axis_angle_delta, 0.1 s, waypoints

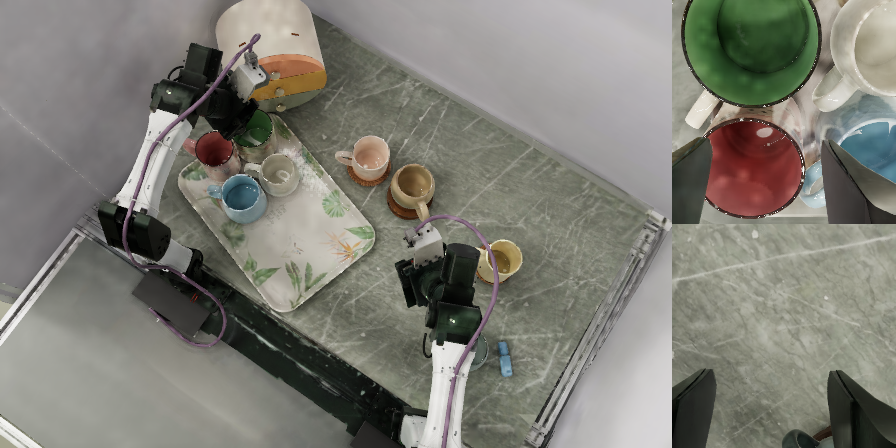R 257 -139 231, 33 55 -77, 85 -53 -2, 50. L 328 365 239, 51 -16 -85, -32 -95 -1, 49. Camera -21 -125 1439, 22 15 -96, 56 -83 0

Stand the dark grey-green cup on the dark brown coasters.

right position: 0.9 0.4 0.8; rotation: -0.16 -0.42 -0.89 2.2; gripper: 5.0
left position: 0.0 0.0 -0.1; rotation: -0.41 0.85 -0.32 0.4; gripper: 5.0
